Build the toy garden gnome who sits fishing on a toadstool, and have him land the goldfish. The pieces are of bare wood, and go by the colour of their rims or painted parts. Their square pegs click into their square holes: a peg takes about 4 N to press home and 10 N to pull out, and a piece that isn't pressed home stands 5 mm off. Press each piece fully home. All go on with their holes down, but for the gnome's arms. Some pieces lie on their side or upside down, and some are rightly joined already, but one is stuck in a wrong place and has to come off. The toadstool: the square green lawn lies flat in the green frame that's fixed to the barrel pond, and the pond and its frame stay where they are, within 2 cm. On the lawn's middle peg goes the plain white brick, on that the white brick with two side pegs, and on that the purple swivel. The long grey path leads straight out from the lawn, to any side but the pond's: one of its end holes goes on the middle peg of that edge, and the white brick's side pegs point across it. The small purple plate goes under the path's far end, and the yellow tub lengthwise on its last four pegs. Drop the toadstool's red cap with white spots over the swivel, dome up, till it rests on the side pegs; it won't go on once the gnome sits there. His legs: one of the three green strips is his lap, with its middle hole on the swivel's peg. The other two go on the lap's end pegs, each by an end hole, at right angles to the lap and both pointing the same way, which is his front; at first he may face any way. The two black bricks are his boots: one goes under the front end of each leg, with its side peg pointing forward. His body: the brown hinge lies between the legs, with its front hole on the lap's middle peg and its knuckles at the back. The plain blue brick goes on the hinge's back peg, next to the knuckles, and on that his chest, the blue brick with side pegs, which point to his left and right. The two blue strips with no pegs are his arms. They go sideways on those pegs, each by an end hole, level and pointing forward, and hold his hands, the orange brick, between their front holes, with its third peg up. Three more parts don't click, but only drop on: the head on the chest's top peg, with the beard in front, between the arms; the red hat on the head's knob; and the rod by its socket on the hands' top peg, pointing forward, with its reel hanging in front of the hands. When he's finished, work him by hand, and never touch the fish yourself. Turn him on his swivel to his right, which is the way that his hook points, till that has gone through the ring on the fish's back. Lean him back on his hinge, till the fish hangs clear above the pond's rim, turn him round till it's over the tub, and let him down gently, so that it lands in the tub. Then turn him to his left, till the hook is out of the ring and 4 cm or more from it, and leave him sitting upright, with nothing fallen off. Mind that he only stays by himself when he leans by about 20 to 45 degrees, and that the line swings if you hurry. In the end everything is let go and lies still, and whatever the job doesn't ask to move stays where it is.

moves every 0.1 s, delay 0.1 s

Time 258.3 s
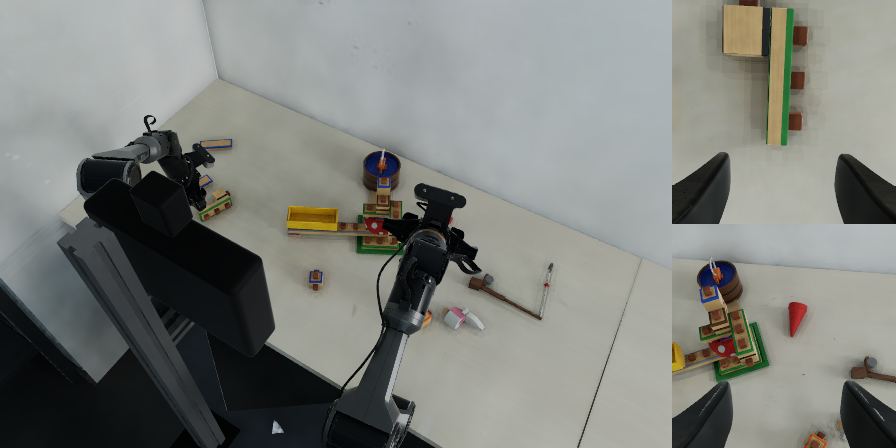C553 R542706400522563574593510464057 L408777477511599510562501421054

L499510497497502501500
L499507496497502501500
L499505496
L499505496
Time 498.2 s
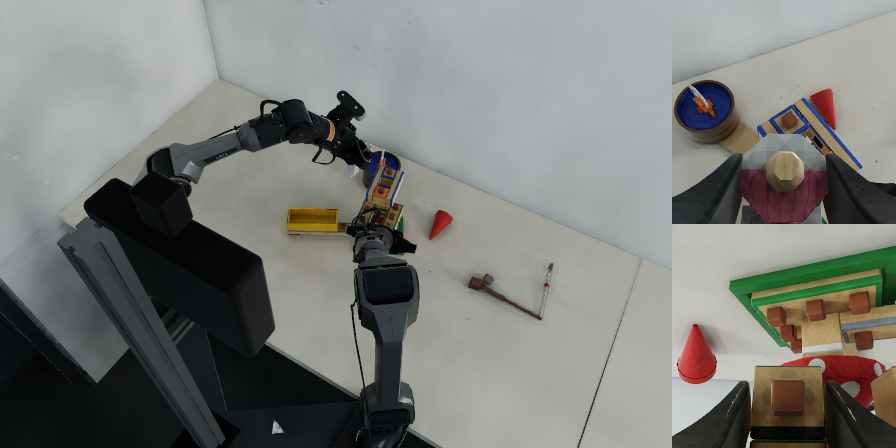C553 R529773447524571566406499535037 L514719464559572538554501416040

R500499500500500500495
R500499500500500500490
R500499500501500500490
R500499501501500500490
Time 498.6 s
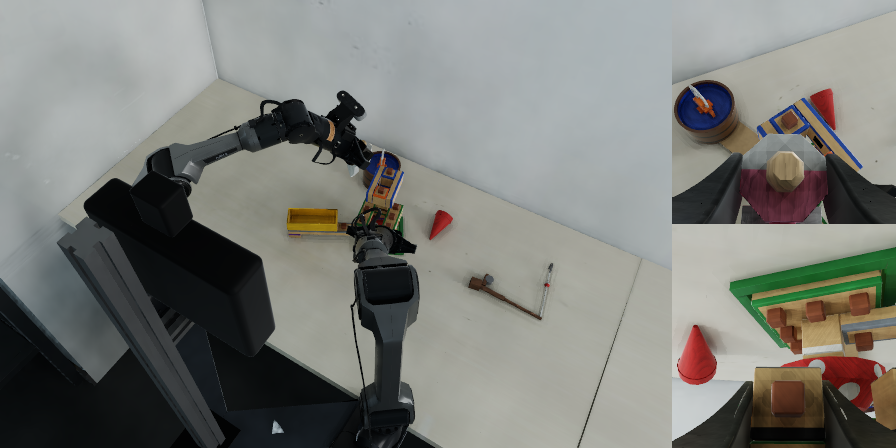C553 R529774447524571566406499535031 L514719464559572538554501416040

R500499500501500500495
R500499500500500500495
R500499500500500500495
R500499500500500500505
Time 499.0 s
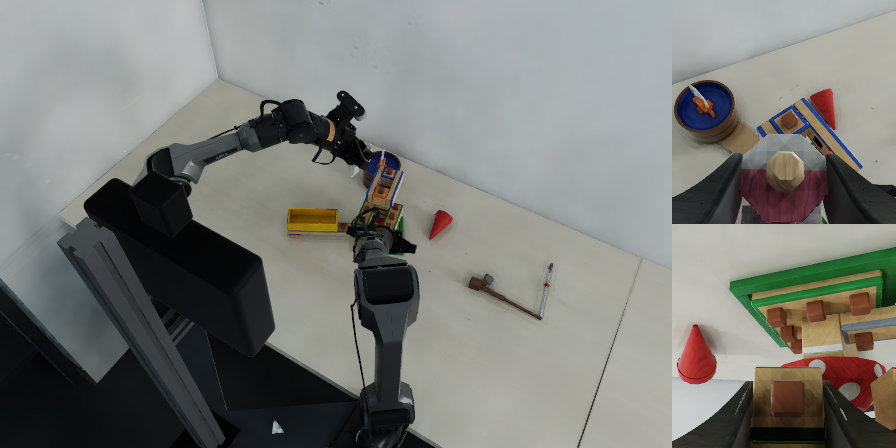C553 R529774447524571566406499535031 L514719464559572538554501416040

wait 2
R499499500
R497499500500502500500
R496500500500504500500
R496500500500507500500
R494500500500510500500
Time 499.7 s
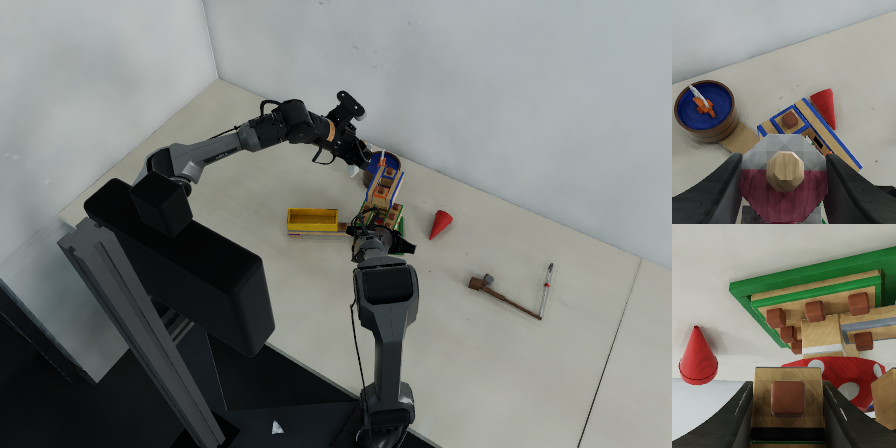C553 R529774447526571565407499537031 L514719464559572538554501416040

R493500500500513500500
R491499500501516500500
R489500500501518501500
R488499501501521501500
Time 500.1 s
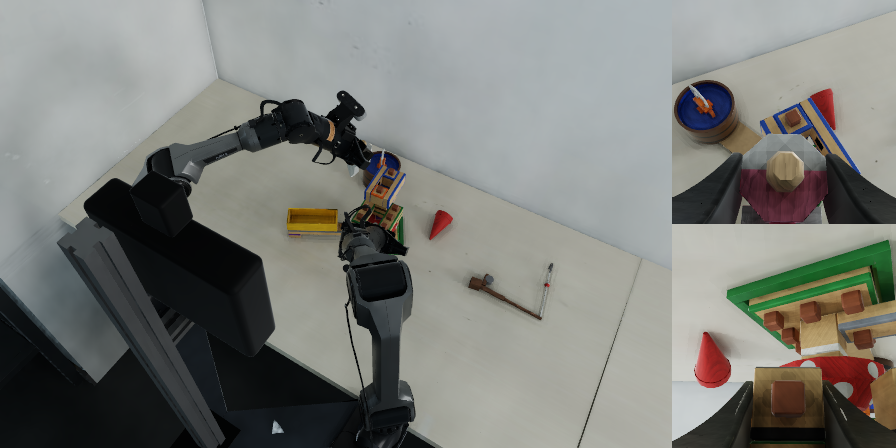C553 R526774447535571561413499550031 L514719464559572538554501416040

R487499502500522501500
R488499503500521501500
R490499503500519500500
R492499502501514500500
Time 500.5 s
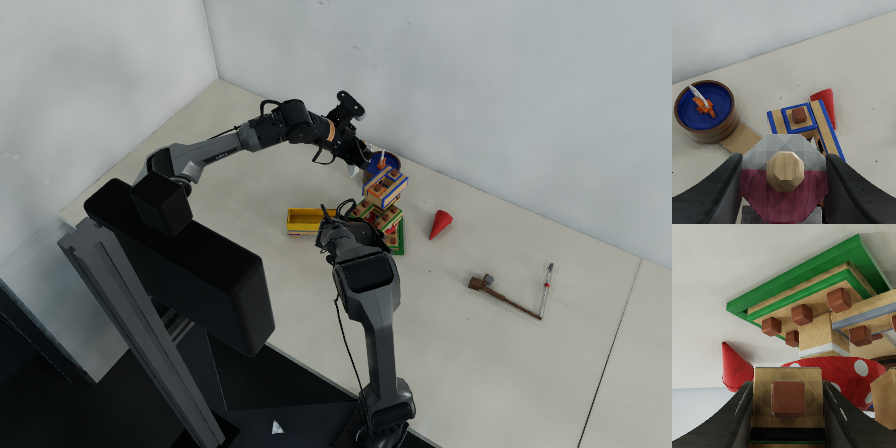C553 R522774447548572551427500568031 L514719464559572538554501416040

R492499503501513500500
R492499503501513500500
R493499503501512500500
R494499503501510500500
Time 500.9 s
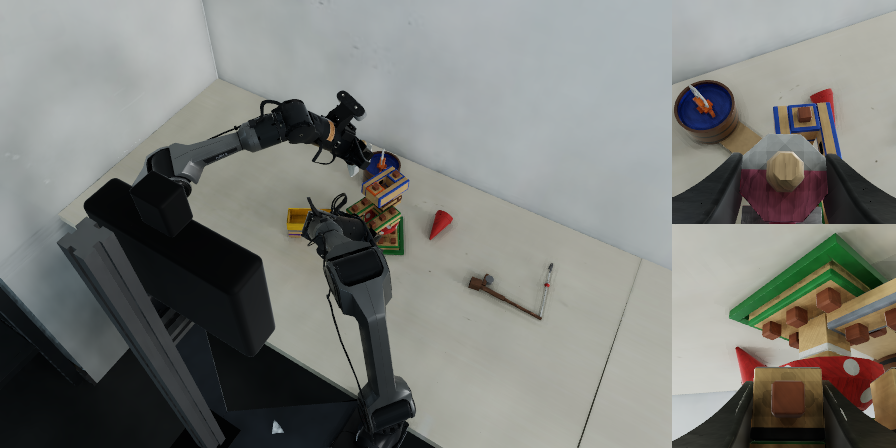C553 R520774448555571544438500579031 L514719464559572538554501416040

R495499502501507500500
R496499502501505500500
R498499502
R498499501
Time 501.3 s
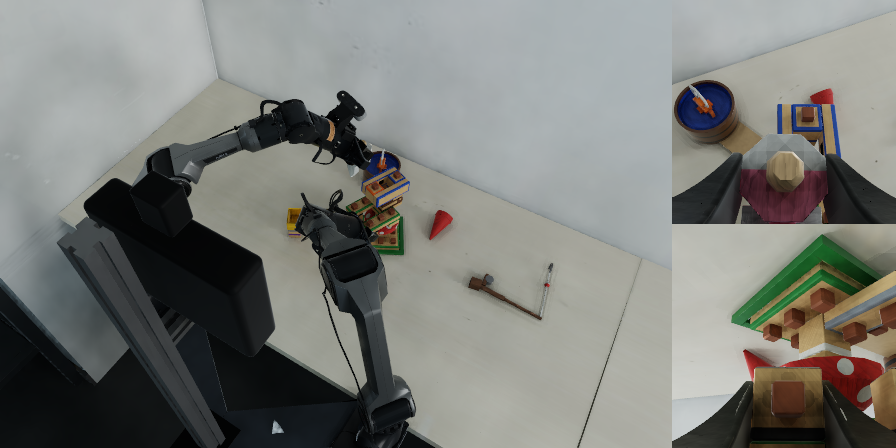C553 R519774449558572539444499583031 L514719464559572538554501416040

hold
hold
hold
hold
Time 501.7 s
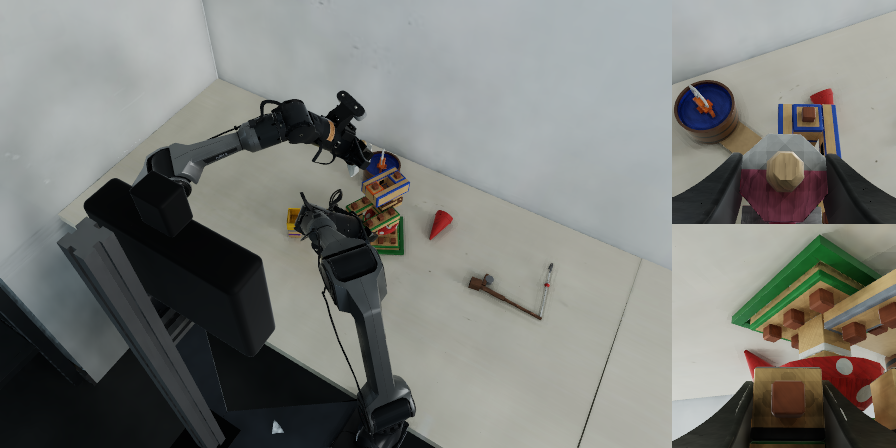C553 R519774449558572539445499584031 L514719464559572538554501416040

hold
hold
R501500501500500499519
R500500501500500499519
